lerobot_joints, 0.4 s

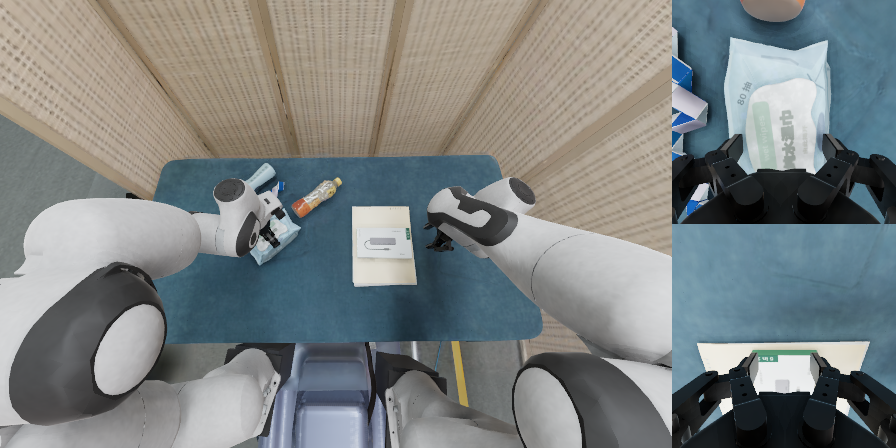R joints 3 10 -8 -139 26 143 12, 476 -261 97, -3 25 -97, -99 -11 0, 55. L joints 16 12 -11 -149 6 161 -3, 433 282 48, 0 0 -100, -66 -75 0, 85. Camera 199 10 870, 34 5 -94, 12 -99 0
{"right_j1.pos": 2.8, "right_j2.pos": 10.2, "right_j3.pos": -7.7, "right_j4.pos": -138.8, "right_j5.pos": 26.1, "right_j6.pos": 143.1, "right_j7.pos": 12.0, "right_grip.pos": 65, "left_j1.pos": 16.5, "left_j2.pos": 12.0, "left_j3.pos": -11.1, "left_j4.pos": -149.3, "left_j5.pos": 6.1, "left_j6.pos": 161.0, "left_j7.pos": -3.5, "left_grip.pos": 100}

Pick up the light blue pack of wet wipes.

{"right_j1.pos": 2.8, "right_j2.pos": 10.2, "right_j3.pos": -7.7, "right_j4.pos": -138.8, "right_j5.pos": 26.1, "right_j6.pos": 143.1, "right_j7.pos": 12.0, "right_grip.pos": 65, "left_j1.pos": 16.0, "left_j2.pos": 12.3, "left_j3.pos": -10.7, "left_j4.pos": -149.2, "left_j5.pos": 6.8, "left_j6.pos": 161.3, "left_j7.pos": -4.2, "left_grip.pos": 48}
